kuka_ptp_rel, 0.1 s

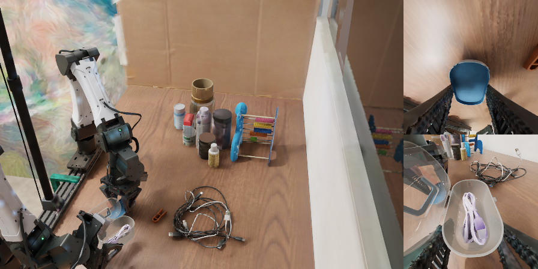R joints -5 81 8 23 -55 -44, 226 -133 61, 44 77 -45, 87 -50 -1, 56. L joints -43 99 53 -37 9 -112, 200 23 37, -2 -19 -98, 92 -38 6, 50. Camera 579 -765 914, -13 80 -59, 99 17 0

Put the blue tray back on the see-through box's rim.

R: GRIP(45.5)
L: PTP_REL {A1 0.00, A2 0.10, A3 0.10, A4 -0.01, A5 0.00, A6 0.00}
L: GRIP(47.3)
